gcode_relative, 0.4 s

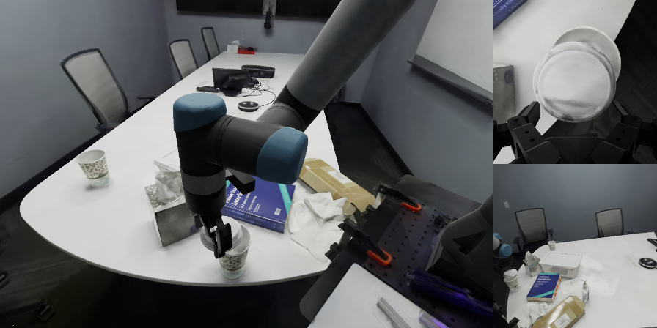R 414 297 136, 0 -1 -100, -99 17 0, 81. Camera 143 480 548, 57 -60 -56, -70 -71 4

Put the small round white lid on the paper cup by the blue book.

G91 G1 X0.4 Y1.3 Z0.2 A0.0 B0.0 C0.0 S50.6
